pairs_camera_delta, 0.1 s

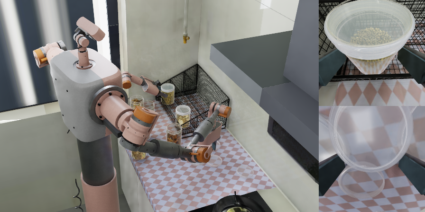R 264 244 1993, 0 82 57, 70 -41 59, 77. L 24 -86 2322, 77 32 55, 34 54 -77, 76. Camera 1354, 0 -83 -56

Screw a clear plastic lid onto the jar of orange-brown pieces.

R: position x=-2 y=-1 z=+2 rotation rx=+0.0 ry=+0.1 rz=+0.1 grip=-1 | L: position x=+0 y=+6 z=+4 rotation rx=-0.1 ry=-0.1 rz=+0.1 grip=-6
